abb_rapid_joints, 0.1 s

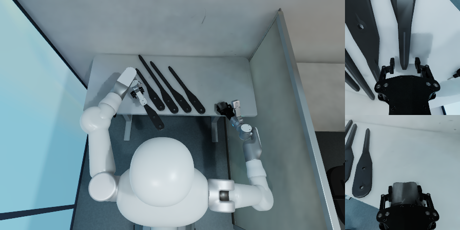R joints 4 54 -12 -89 48 18 17, 547 -350 51, 83 35 -42, 39 -92 -1, 57. L joints -94 15 125 -37 -11 -36 -60, 607 220 39, 12 -4 -99, -57 82 -10, 46. Camera -4 -19 1202, 38 0 -93, 5 -100 2
T_ROB_R: MoveAbsJ [4.2,53.8,-11.5,-89.0,47.6,18.3,17.2], vmax, fine, tool0;
T_ROB_R: g_MoveTo 57.4;
T_ROB_L: MoveAbsJ [-93.5,15.2,125.1,-36.7,-10.7,-36.2,-60.2], vmax, fine, tool0;
T_ROB_L: g_MoveTo 46.0;

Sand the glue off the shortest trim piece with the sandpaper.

T_ROB_R: MoveAbsJ [8.0,54.4,-10.9,-80.2,47.3,16.5,20.2], vmax, fine, tool0;
T_ROB_R: g_MoveTo 39.9;
T_ROB_L: MoveAbsJ [-98.3,20.0,125.2,-43.3,-11.3,-35.4,-63.2], vmax, fine, tool0;
T_ROB_L: g_MoveTo 46.2;
